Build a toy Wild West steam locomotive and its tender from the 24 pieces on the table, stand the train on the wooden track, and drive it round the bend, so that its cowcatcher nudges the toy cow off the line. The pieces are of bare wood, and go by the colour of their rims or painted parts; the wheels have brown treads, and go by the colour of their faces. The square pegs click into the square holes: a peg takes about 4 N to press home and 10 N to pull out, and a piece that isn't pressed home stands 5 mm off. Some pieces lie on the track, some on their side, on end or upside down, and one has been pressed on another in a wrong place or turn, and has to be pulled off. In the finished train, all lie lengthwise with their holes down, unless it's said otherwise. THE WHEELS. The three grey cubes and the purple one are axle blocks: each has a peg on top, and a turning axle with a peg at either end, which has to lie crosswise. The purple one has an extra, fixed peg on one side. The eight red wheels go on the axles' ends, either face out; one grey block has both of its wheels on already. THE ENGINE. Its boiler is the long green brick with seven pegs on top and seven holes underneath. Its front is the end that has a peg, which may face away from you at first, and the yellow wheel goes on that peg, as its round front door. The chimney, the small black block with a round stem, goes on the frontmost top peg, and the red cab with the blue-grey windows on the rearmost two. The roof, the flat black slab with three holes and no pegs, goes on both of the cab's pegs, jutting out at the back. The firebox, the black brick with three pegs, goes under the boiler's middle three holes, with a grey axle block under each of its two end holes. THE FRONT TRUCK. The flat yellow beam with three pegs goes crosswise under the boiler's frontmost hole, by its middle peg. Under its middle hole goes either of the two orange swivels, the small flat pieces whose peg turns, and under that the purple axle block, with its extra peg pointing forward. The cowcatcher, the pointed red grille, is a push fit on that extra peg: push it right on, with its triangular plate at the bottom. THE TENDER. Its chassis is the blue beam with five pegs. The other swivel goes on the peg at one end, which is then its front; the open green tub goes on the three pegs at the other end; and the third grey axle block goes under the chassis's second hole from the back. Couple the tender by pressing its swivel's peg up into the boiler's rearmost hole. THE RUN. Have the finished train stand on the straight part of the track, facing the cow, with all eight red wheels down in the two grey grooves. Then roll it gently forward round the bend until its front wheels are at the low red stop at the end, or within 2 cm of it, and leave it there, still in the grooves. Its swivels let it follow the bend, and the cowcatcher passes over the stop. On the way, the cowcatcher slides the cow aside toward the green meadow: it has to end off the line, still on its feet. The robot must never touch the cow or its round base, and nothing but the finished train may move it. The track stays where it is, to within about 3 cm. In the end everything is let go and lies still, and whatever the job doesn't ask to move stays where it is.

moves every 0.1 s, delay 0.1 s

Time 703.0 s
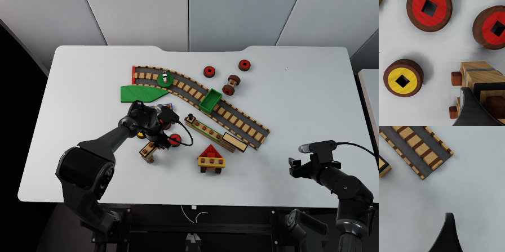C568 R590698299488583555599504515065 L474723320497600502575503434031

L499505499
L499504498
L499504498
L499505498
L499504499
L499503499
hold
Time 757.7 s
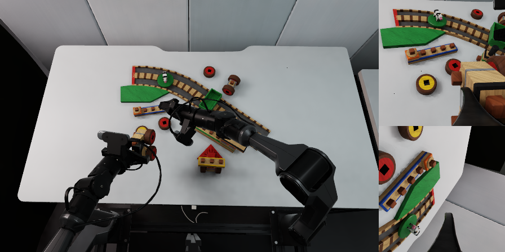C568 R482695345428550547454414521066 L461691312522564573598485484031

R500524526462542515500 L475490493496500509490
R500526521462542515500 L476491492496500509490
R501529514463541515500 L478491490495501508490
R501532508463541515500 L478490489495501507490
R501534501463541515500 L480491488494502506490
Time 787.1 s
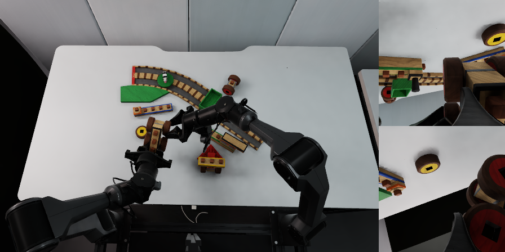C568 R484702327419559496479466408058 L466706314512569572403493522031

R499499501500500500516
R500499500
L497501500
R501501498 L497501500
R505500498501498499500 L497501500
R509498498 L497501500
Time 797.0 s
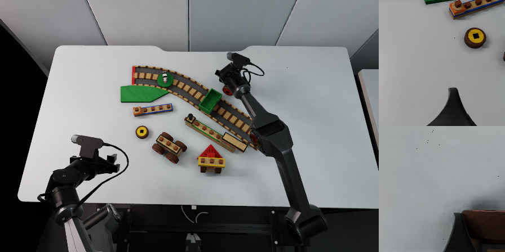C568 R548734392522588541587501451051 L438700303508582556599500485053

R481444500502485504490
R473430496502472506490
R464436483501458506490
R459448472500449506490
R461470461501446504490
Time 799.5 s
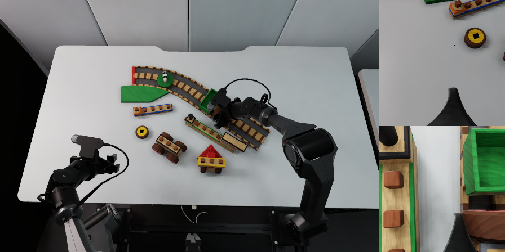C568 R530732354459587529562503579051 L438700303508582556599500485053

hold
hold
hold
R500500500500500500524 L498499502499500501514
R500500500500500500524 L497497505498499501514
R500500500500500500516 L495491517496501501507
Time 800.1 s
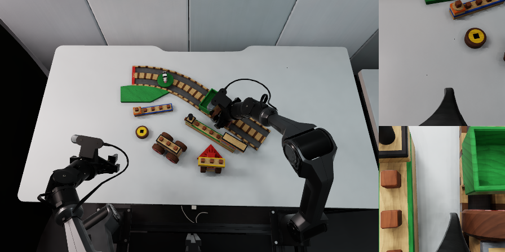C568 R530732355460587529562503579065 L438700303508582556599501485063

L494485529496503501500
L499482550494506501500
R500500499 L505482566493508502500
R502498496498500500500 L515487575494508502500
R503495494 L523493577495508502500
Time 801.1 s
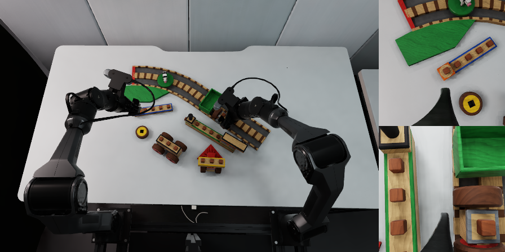C568 R540722351460587530566504575074 L458696351515589542594501465067

R566453478500515502500 L565517549502506502500
R565457469500516502500 L569519542503506501500
R564461462500517502500 L571520537503506501500
R561466454500518502500 L573522531503506500500
R559471448500518502500 L575523526504506500500
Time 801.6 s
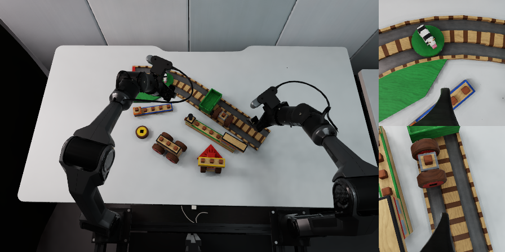C568 R567703338467585541582505557074 L487705366518589541590502456067

R554478441499519501500 L577524518504506499500
R550484435499521501500 L578525513504506499500
R541493432500522500500 L575525507504506498500
R535500432500522500500 L572525502504506498500
R524504445500518500500 L554522502503504498500
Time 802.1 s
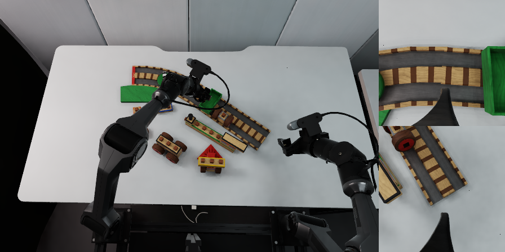C568 R587696311481583552596505528074 L518717368524588542586501448067

R515506458500514500500 L537518503503503499500
R507505474500508500500 L520512505503502500500
R503504483500505500500 L509507507
R501503491 L505501506
R500502495 L504498505
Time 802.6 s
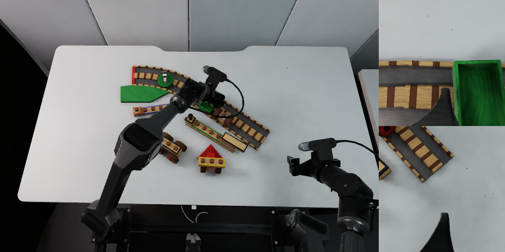C568 R590698300488583555599505515074 L527724368525588541584501446067

R499501497 L503497505
R499500497 L503496505
R499500497 L503497505
R499500498 L503497504
R499501498 L502498503
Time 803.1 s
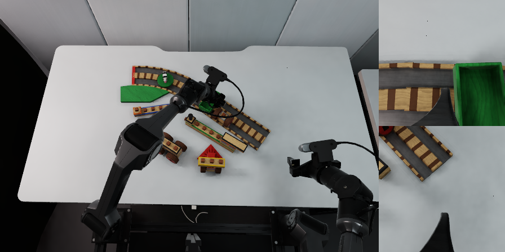C568 R590698299488583555599505514074 L527724369526587542584502446067

L501499502
hold
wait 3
L502504500
L504508501499500500500
L506513504
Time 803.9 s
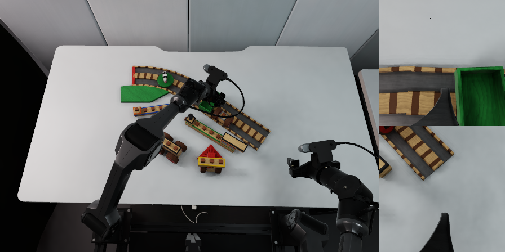C568 R590698299488583554599505515074 L528724370526586543584502446067

L507516507
L505517506
L504517504
L502513502
L502509501
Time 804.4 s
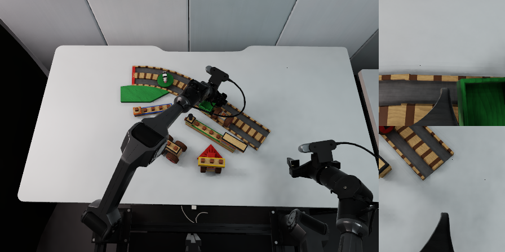C568 R590698299488583554599505514074 L530731372526587543584502446067

L502505500
L501503500
L501502499499500500469
L500501499499500500469
L500501498499500500483
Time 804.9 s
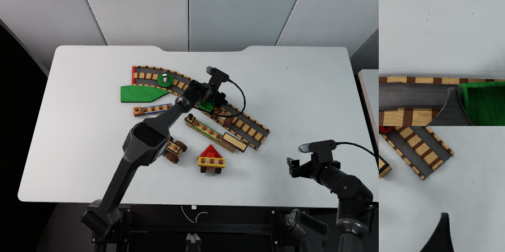C568 R590698299488583554599505515074 L530732373526586543584502446053

L500501498499500500485
L500501498499500500485
L500501498499500500485
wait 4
L499498498499501501490
L499494497
L494485497498502502490
L489476498497502502490
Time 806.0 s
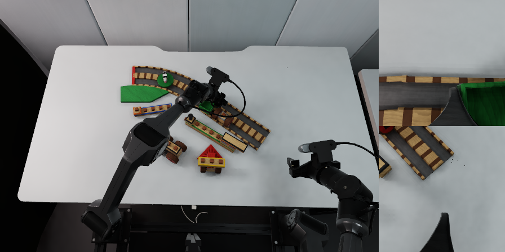C568 R590698299488583554599505515074 L530732372525588541584502445052

L464480496495511506490
L441488495493519509490
L426495492492527509490
L423501486492530507490
L433498480494533501490
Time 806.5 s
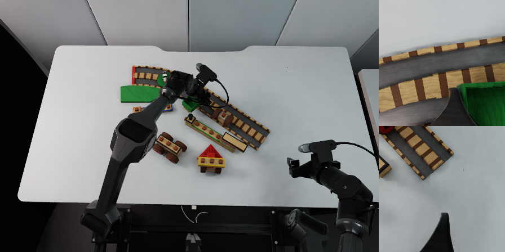C568 R590698299488583554599505515074 L508729368524594525566503425052

L441493478497534496490
L449487479502534490490
L453483482507533486490
L464489486508526487490
L474497490508519490490
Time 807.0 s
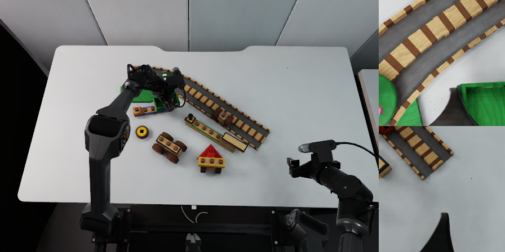C568 R590698299488583554599505515074 L484725362544589512527500404052

L486503494505510495490
L495506495502505498490
L499503497
L499501498
L499501498
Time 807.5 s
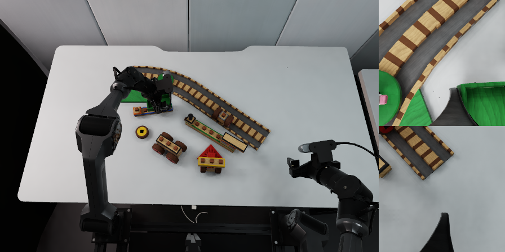C568 R590698299488583554599505515074 L480727361548587512519503402052

L499501498
L499501498
L499501498
L499501498
L500501498
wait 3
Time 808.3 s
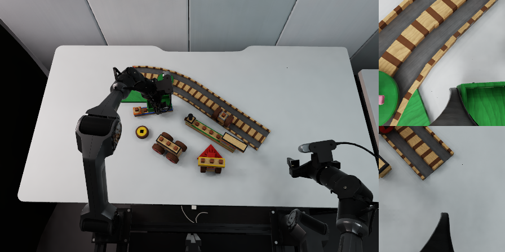C568 R590698299488583554599505515074 L480727360549587511519502402052

hold
L500500499499501499490
L501500498498502498490
L500501498499501499490
L499503501
L498502502
L498503502
L498503502
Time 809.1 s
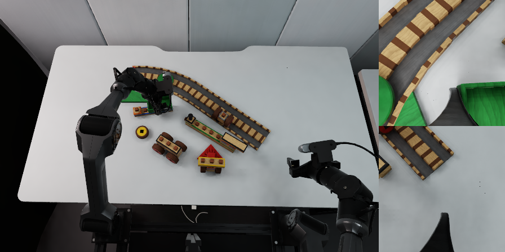C568 R590698299488583554599505515074 L481727359550586510517501401052

L498503502
L498504502
L498504502
L499503503
L500502503
L501502503
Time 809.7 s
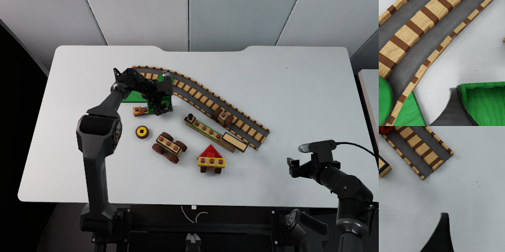C568 R590698299488583554599505515074 L481728359550586509517501401052

L502502504
L502502504
L501502504
L501502503
L501502503
L501502502
L501502501
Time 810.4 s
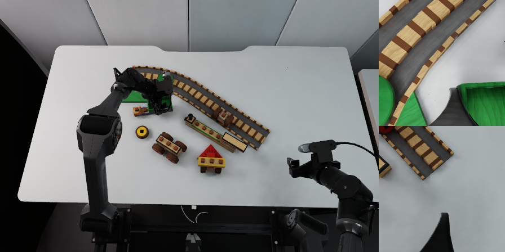C568 R590698299488583554599505515074 L481728360550586510517501402052

L500502500
hold
L500496500
L500497500
L501497500
L501497499
L500497500
L500501499
L499505499
L494522492497502503490
L489538486495504506490
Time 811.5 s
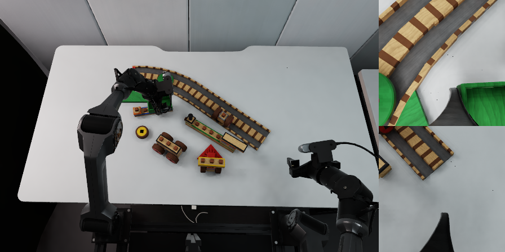C568 R590698299488583554599505515074 L481730361549586510518501402052

L484552479492505509490
L478565472489506512490
L480562472489506511490
L481557474490505510490
L491531486495503504490
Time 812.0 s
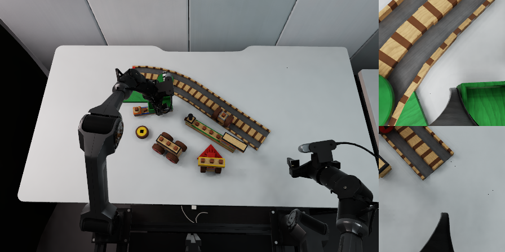C568 R590698299488583554599505515074 L481731360548587510517501402052

L500505498499500499490
L501502499500500498490
L502499499500500498490
hold
L501502499
L500504498
L500504498
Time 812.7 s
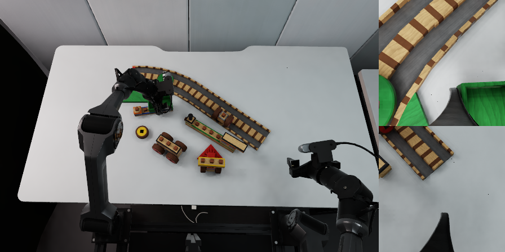C568 R590698299488583554599505515074 L481730361549586510518502402052

L500504498
L500504498
L499504499
L499503499
L499503499
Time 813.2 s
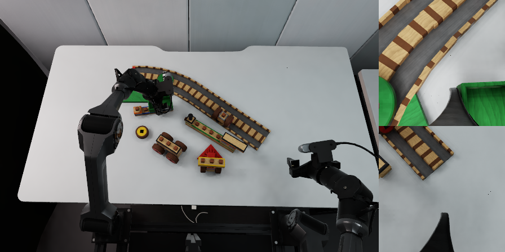C568 R590698299488583554599505515074 L481730361550586511517502402052

L499503499
L499503499
L499503499
L499502499
L499502499
L500502499
L500502499
L499502499
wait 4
L495514495496500501490
L491526490493501502490
L487536485493503505490
L484546480494506507490
L481551477493505511490
L479557474491504514490
L476562469487506515490
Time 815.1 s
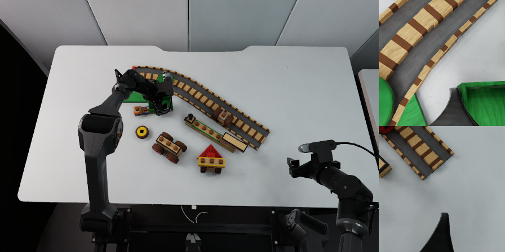C568 R590698299488583554599505515074 L481731361550586511517502402052

L473567464484509515490
L475563466485507511490
L477562466486505508490
L476562467488506508490
L476563468491508509490
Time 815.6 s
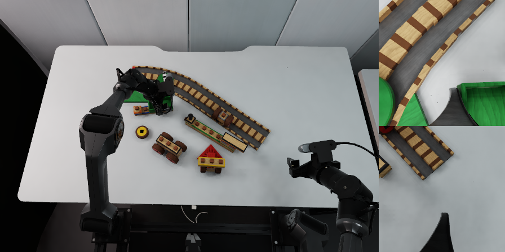C568 R590698299488583554599505515074 L481731361549587510516502401052

L476562467489507511490
L476562467488506512490
L488530483494502506490
L500499498500499500490
L501496499500499499490
L502494500500499498490
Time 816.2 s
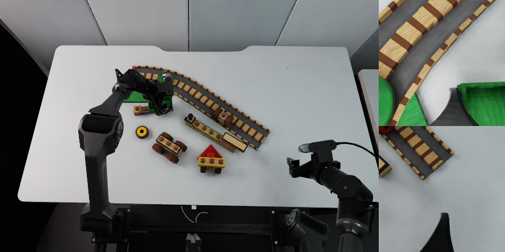C568 R590698299488583554599505515074 L481731361550586510517502401052

L501495500
L500497500
L501497500
L501497499
L500497500
L500497500
L501497499
L500497499
L500497500
L501498500
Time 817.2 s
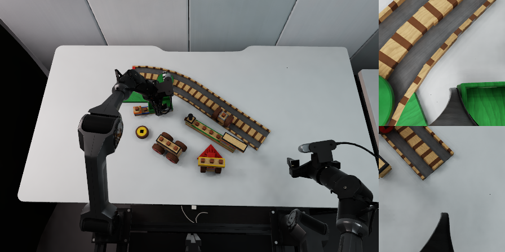C568 R590698299488583554599505515074 L481731361550586510517502402052

L501498500
L501498500
L500498500
L500496498499500500490
L499493497
L500481500500499502490
L501469504502498503490
L519450508504491506490
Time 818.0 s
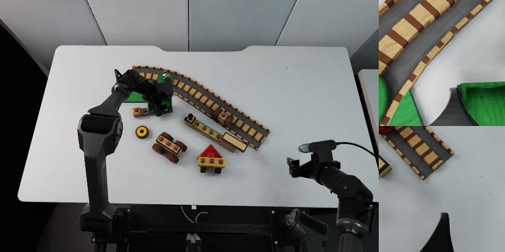C568 R590698299488583554599505515074 L480729359548587508520498402052

L538435511507485509490
L557435511507479509490
L565443512508475507490
L569455511508472502490
L571461510509470499490
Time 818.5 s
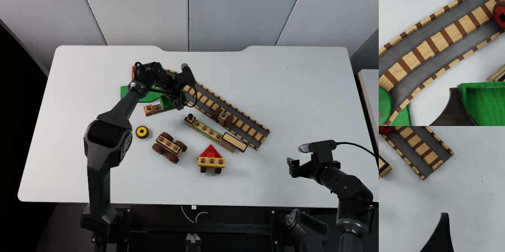C568 R590698299488583554599505515074 L501712358533593519545503411052

L576467508510471494490
L581471506511472490490
L581488503508475488490
L579502500506478488490
L558510500505486490490
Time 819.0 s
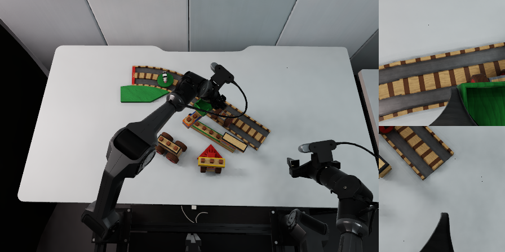C568 R590698299488583554599505515074 L530709356527590534573503432052

L538511501505492493490
L521502505505498495490
L512495509506499495490
L508491508506500496490
L508491508505501497490
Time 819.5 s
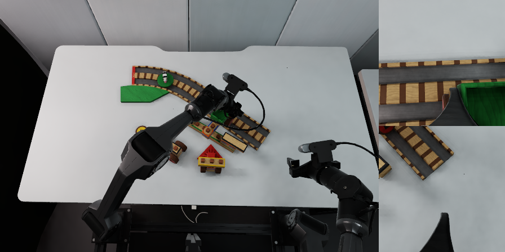C568 R590698299488583554599505515074 L541717353528589536580499440052

L506491507505501498490
L506491506505501498490
L506491506504501498490
L506491506504502498490
L505492506504502498490
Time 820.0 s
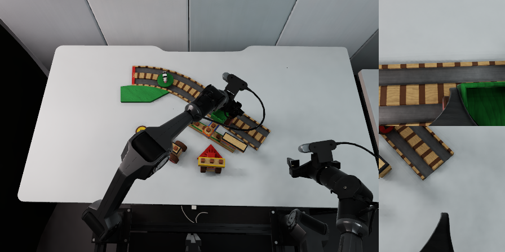C568 R590698299488583554599505515074 L542716354528589537580499440052

L505492505504501498490
L504492504503501498490
L503493503
L502495502
L501496501
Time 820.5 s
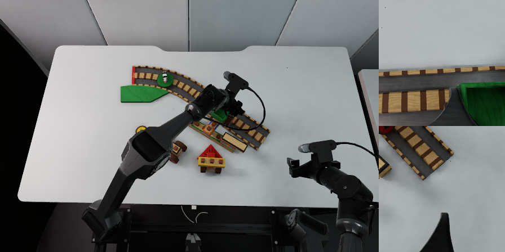C568 R590698299488583554599505515074 L543716355529587539579500439052

L500498500
L500498500
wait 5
L501499499
L501500499
hold
L501502499
L501502499
L500502500
L500503499
L500504499
L500504499
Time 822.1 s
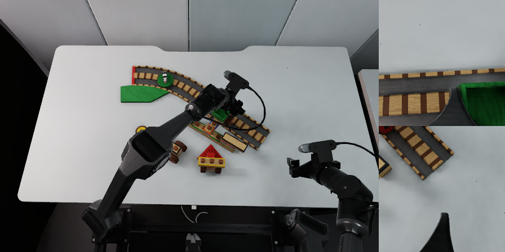C568 R590698299488583554599505515074 L543715356530587540579501439052

L499504499
L500505499
L500505499
L500505499
L500506499
L500506499
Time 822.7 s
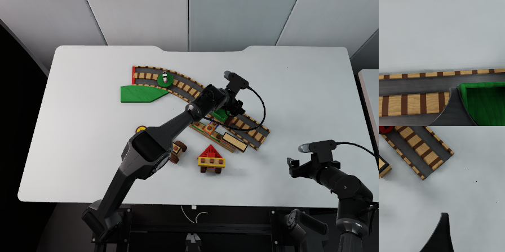C568 R590698299488583554599505515074 L543715356530586540579500439052

L500505499
L500505499
L500505499
L500505499
L500504499
L500503499
hold
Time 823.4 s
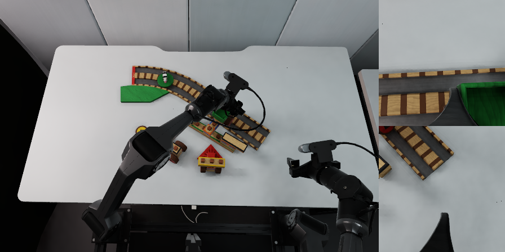C568 R590698299488583554599505515074 L543716356530587540579500439052

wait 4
L500500499
hold
L500500499
L500500498
L501500499
L501501499
L501501500
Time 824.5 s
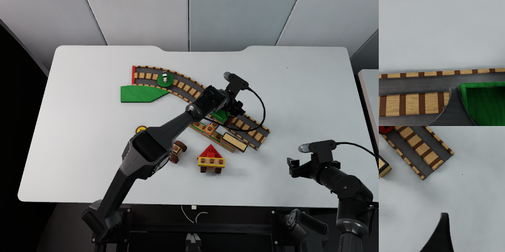C568 R590698299488583554599505515074 L543717356530587540579500439052

L501500501
L500501501
L498501501
L498501500
L497501499
L498501499
L498501498
L499501499
L500502500
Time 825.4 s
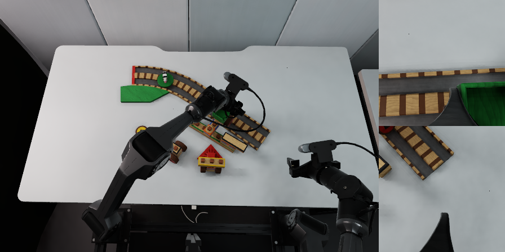C568 R590698299488583554599505515074 L543717355531586540579500439052

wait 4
L499496500
L498491499
L499487499
L500484501
L500484502
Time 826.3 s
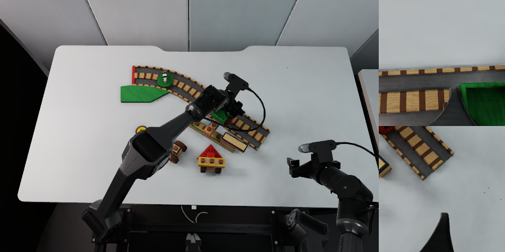C568 R590698299488583554599505515074 L543716355529588539579500439052

L501487502
L500490502
L499490503
L500491504
L500492505
L500495504
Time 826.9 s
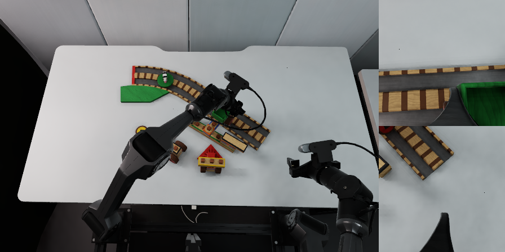C568 R590698299488583554599505515074 L543715355529588539579501439052

L500499504500499498490
L500499504
L499500504501500499490
L500498504
L500496504
